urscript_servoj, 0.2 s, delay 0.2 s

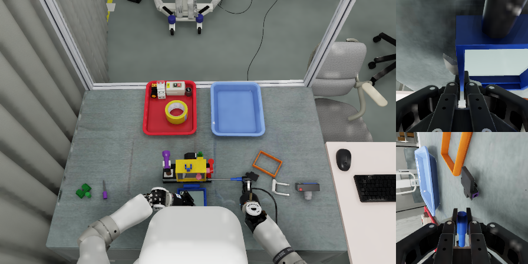R joints -11 -22 38 -81 -43 9 -27, 457 -223 44, 87 2 -49, -49 0 -87, 16. L joints -35 18 -65 -70 117 41 22, 330 -21 29, -1 -71 -71, 100 1 -3, 7. Camera -14 -23 1292, 49 0 -87, 1 -100 0
servoj([-0.1937, -0.3773, 0.6657, -1.4091, -0.7505, 0.1572, -0.4744]) # right
rq_move(209) # right
servoj([-0.6107, 0.3120, -1.1412, -1.2210, 2.0425, 0.7106, 0.3765]) # left
rq_move(234) # left

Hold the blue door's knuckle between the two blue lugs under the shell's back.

servoj([-0.1893, -0.3766, 0.6624, -1.4100, -0.7513, 0.1572, -0.4746]) # right
rq_move(255) # right
servoj([-0.6155, 0.3091, -1.1383, -1.2161, 2.0495, 0.7068, 0.3907]) # left
rq_move(255) # left
